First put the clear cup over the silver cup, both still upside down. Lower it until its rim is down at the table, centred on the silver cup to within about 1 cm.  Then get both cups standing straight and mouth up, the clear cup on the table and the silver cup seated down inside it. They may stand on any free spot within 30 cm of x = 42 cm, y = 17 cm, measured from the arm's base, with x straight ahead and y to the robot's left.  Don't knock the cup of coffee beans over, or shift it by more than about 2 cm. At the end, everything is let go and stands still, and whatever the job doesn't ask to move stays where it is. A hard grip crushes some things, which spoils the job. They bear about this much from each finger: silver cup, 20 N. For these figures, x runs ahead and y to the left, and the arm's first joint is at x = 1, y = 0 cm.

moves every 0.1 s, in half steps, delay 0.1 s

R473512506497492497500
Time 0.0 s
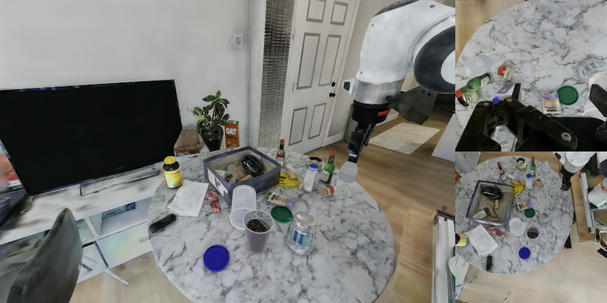C526 R594561369517597516430524433089e671460286

R445522510494482498500
R444522512494482498500
R429526517491478495500
R416530522491474492500
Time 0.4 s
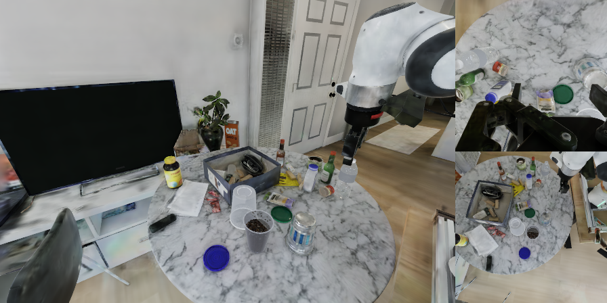C526 R588564369517597515434522428089e666458291

R405532526491470492500
R421528523493476493500
R418530523493474493500
R414530525493472493500
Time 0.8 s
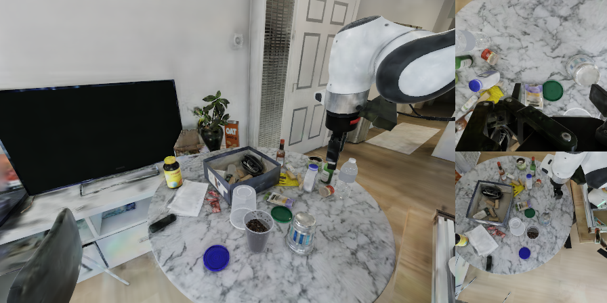C526 R578569372518598513444521420089e656454301

R405532526493470493500
R422526522493476493500
R419530522491476495500
R414530525491472495500
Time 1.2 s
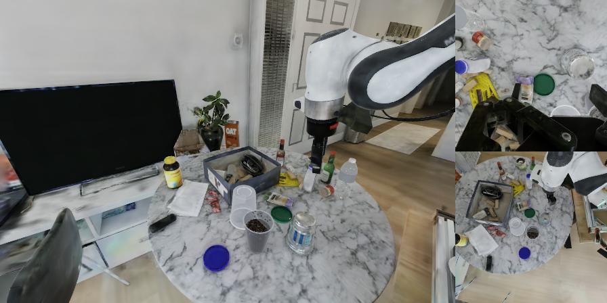C526 R567573374519598512454519413089e646454311

R404534527491470495500
R422526522494476495500
R418530523493474493500
R415532524491472495500
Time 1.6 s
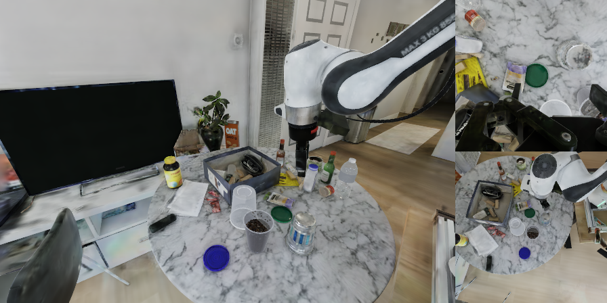C526 R556577376519598510465517408089e636455320

R405534526490470494500
R425526522493476493500
R422528522493476493500
R419530522491474492500
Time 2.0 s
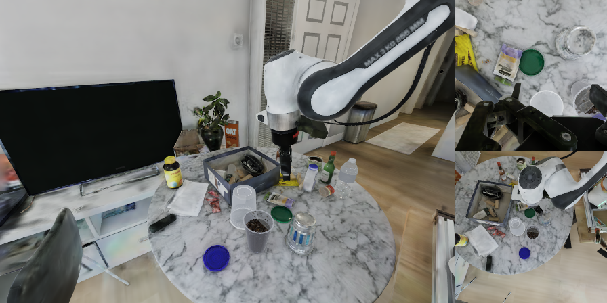C526 R545582379519598509477514404089e627459328

R412530524491470489500
R429524520492476491500
R426526520492476491500
R422528522492474491500
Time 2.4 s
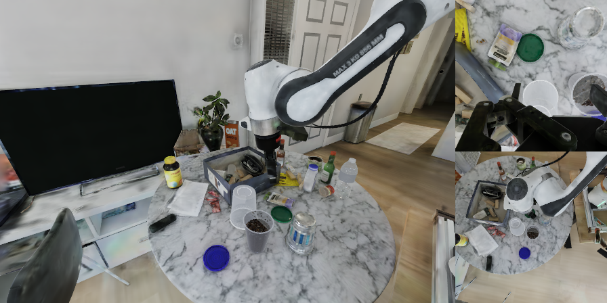C526 R534587381520598508489510401089e618464335

R412530524491470489500
R429524520492476491500
R425526522492476491500
R426526523492476491500
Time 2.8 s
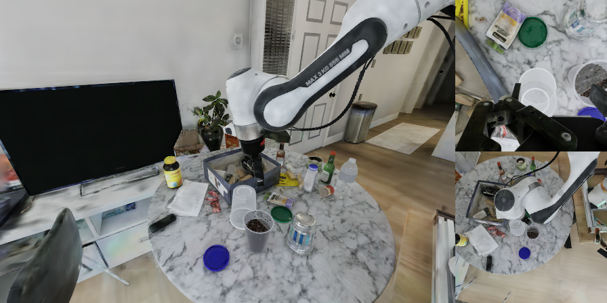C526 R524591383522597507501507400089e609471341

R426524523492476491500
R432524520493478493500
R449518516495482493500
R457514515495484493500
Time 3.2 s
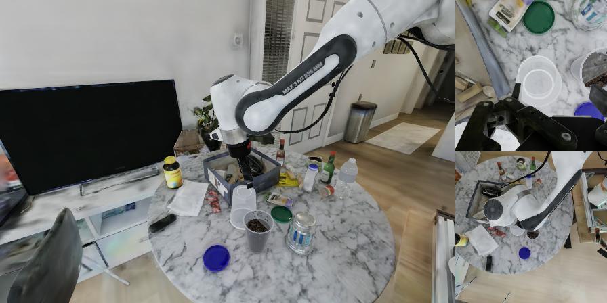C526 R514595385523597506511504401089e602478345

R464508514495486493500
R467506511497488495500
R472504510497490495500
R475504510497490495500
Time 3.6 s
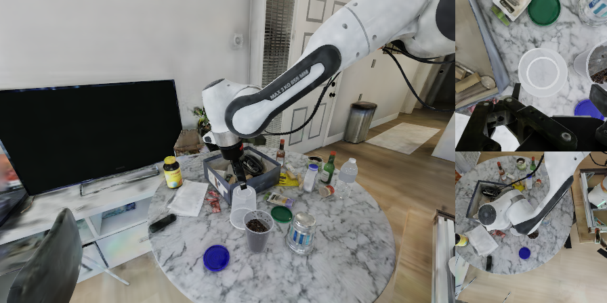C526 R510596386523597505516502401089e599483347

R478504510497490495500
R478504510498490496500
R479504508500490494500
R485502505500492494500
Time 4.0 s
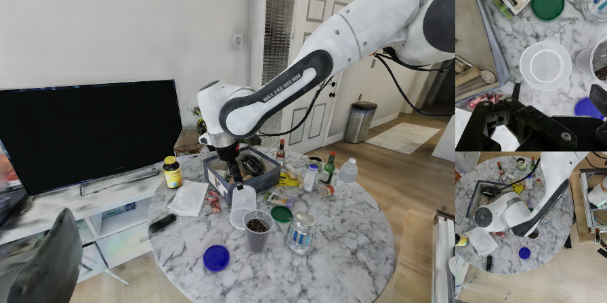C526 R507598387524597505519500402089e596486348

R490500505500494494500
R496498504500496494500
R498496506
R500494506
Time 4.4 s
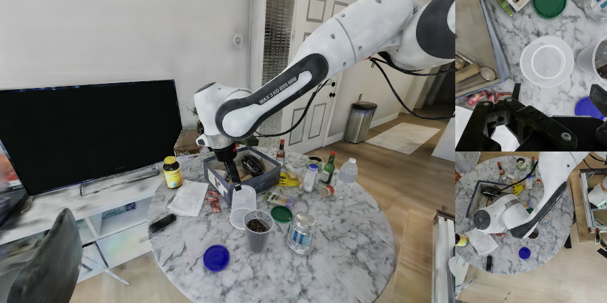C526 R506598387524597505520500402089e595488348

R499494504
R500496503
hold
hold
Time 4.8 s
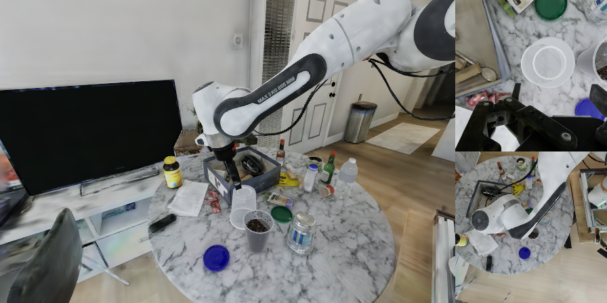C526 R506597388526596506521500402089e594489348

hold
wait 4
R501522499
R501546499
R501570499
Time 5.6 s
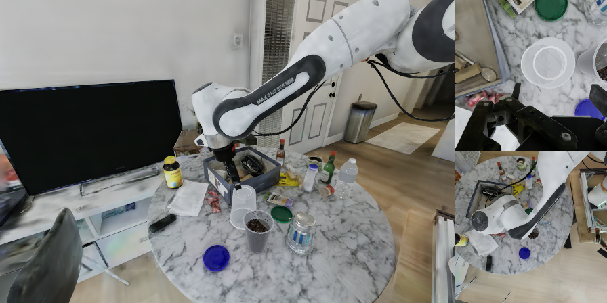C526 R506599387527596505522499402089e594490349

R499582499
R494570500
R503558505503502505500
R510542509503504505500
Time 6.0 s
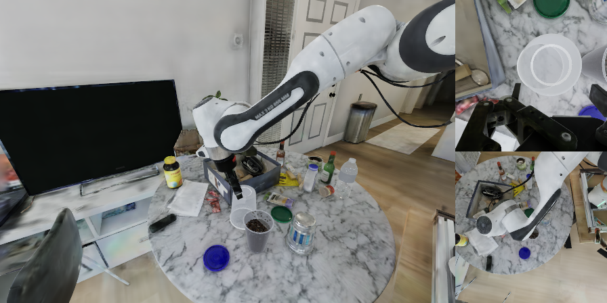C526 R507610387528596504523497403089e592494350

R513530509505504507500
R520520510503504505500
R525512508503504505500
R526506510503504505500
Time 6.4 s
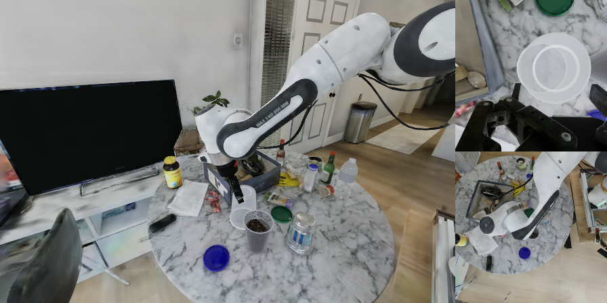C526 R508613387528596504523497403089e592495351

R523502507503504505500
R524496506504504504500
R527494505504502504500
R529492504506502505500
